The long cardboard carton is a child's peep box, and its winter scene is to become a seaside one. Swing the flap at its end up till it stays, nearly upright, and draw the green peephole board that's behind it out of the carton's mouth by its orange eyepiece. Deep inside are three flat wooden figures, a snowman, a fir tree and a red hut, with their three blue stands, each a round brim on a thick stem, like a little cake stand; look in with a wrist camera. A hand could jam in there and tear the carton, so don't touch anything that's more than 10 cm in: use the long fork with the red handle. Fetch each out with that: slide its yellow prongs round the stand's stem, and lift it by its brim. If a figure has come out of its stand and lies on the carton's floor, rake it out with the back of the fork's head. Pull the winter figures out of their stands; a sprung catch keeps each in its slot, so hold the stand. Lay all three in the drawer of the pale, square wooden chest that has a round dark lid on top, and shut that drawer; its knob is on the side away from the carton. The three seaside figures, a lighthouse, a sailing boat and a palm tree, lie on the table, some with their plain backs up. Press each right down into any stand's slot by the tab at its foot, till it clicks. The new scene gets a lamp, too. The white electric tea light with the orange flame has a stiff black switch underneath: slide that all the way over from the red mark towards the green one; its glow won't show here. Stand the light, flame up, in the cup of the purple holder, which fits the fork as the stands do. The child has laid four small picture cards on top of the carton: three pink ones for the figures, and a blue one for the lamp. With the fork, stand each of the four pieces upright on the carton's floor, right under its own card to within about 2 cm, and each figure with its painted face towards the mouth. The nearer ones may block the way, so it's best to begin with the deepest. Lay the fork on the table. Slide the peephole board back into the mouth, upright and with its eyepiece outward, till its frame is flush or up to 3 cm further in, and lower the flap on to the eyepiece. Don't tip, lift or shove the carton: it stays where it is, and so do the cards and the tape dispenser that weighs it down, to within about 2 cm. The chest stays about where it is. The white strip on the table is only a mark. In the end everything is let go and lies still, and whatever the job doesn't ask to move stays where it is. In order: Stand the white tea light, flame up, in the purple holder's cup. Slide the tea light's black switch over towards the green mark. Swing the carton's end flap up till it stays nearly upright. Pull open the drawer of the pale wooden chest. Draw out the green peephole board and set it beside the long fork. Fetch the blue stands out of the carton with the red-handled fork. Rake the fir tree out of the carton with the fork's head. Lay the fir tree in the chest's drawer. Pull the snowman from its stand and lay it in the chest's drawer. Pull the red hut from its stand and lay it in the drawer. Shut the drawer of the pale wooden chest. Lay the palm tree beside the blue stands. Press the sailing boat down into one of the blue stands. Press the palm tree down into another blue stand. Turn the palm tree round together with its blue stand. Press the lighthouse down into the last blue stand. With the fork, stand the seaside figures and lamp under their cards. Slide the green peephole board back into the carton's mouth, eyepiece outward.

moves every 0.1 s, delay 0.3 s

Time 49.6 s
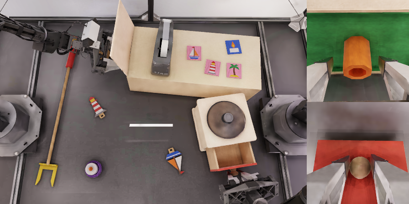C572 R560685254490584554402500482025 L480684350593537490489500401055

R501499493
R500498494
R500498495499500501521
R501499495499500501521
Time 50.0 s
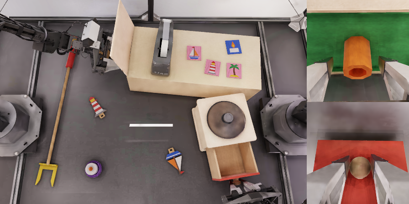C572 R561685249490584554402500482025 L480684350593537490490500401055

R500499495499500501516
R500499495
R500499496
R500499496
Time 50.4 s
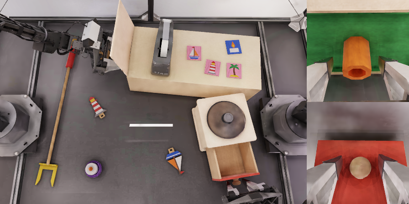C572 R561685249490584554402500483043 L480684350593537490489500401055

R500498496
R501490491
R502483486
R502480483
R501484487
R500484488
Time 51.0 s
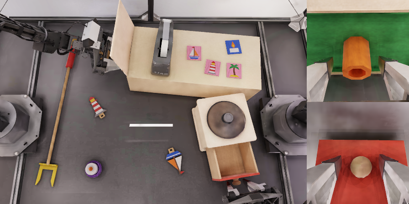C572 R561684248491583555401500483044 L480684350593537490489500401055

R500484489
R500484488
R500485489
R500486489
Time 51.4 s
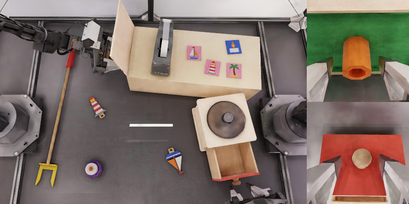C572 R562681246491583556401501484044 L480684350593537490489500401055

R500486489
R500486489
R500487490
R499489492
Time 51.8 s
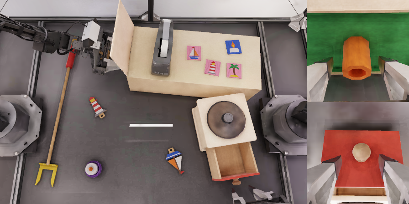C572 R562678244491583556401501484044 L480684350593537490489500401055

R499492493
R499493494497499501500
R499493494
R500493494
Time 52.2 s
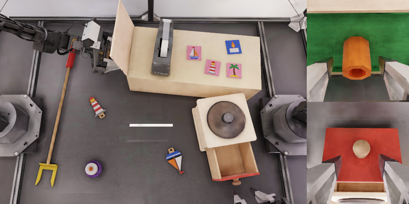C572 R562676243491583556401501484044 L480684350593537490489500401055

R499493494497499501500
R499493494
R499493493497499502500
R499492494498499501500
R499493494
R499494494
R499494494497499502500
R499494494497499502500
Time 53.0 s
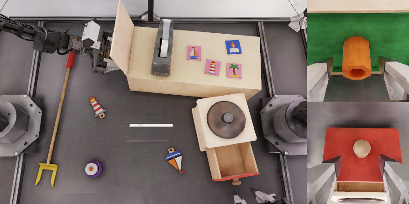C572 R562676243492583556401501483044 L480684350593537490489500401055

R499495495497499501500
R500494495
R499494495
R499494495
